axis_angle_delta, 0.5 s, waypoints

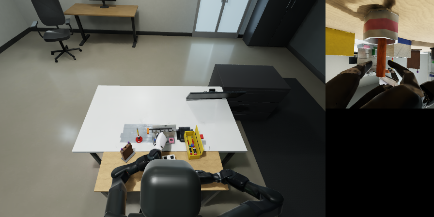R 322 -183 83, 68 61 -42, -68 73 -5, 29, tips 5 97 177, 6 145 193, -8 97 125, -27 96 127, -46 98 126. L 532 68 139, 47 34 -82, 68 -73 9, 29, tips 37 97 157, 40 150 167, 39 104 106, 57 107 99, 74 111 95. Camera -47 37 1144, 66 0 -75, 3 -100 3

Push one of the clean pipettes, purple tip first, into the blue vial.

right position: -3.5 -1.2 2.5; rotation: -0.27 0.90 -0.35 8.7; gripper: 3.5; thumb: 0.0 0.0 0.0; index: 0.0 -0.1 0.0
left position: -2.9 5.7 4.6; rotation: -0.88 0.44 0.17 15.7; gripper: 3.5; thumb: 0.0 0.1 0.0; index: 0.0 0.0 0.0
